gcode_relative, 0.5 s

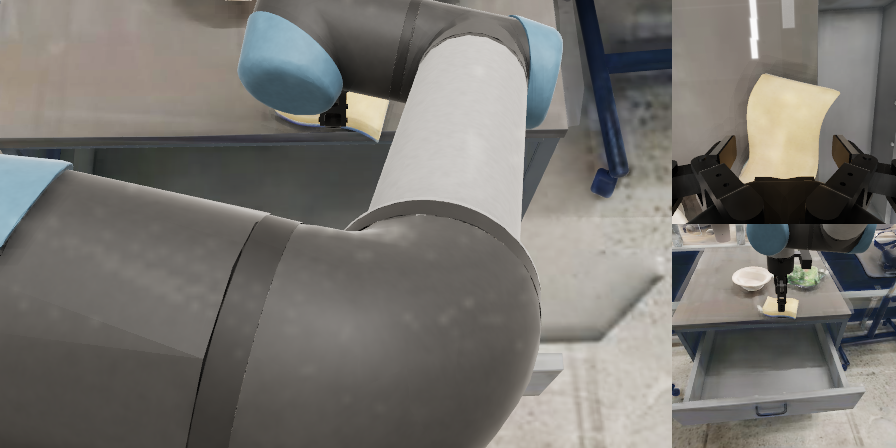R 647 -4 43, 1 0 -100, -100 0 -1, 85. Camera 152 -19 899, 37 1 -93, 3 -100 0

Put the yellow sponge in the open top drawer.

G91 G1 X0.0 Y0.3 Z-11.9 A0.0 B0.4 C0.6 S75.0
